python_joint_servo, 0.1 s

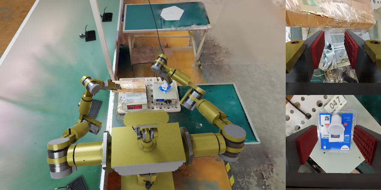R joints -28 103 -144 62 28 -112 -79, 587 -206 255, 19 -18 -97, -74 -67 -2, 51. L joints -126 -97 121 -115 -22 114 -46, 533 174 288, 38 -40 -83, -14 -92 38, 28. Camera -192 18 1323, 53 -2 -85, -7 -100 -2
right.servo_j([-0.486, 1.803, -2.509, 1.089, 0.482, -1.946, -1.386])
right.gripper.move(0.051)
left.servo_j([-2.205, -1.699, 2.120, -2.011, -0.389, 1.997, -0.802])
left.gripper.move(0.028)

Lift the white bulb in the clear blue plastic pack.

right.servo_j([-0.537, 1.770, -2.534, 1.115, 0.475, -1.901, -1.366])
right.gripper.move(0.054)
left.servo_j([-2.218, -1.703, 2.125, -2.001, -0.390, 2.001, -0.802])
left.gripper.move(0.030)
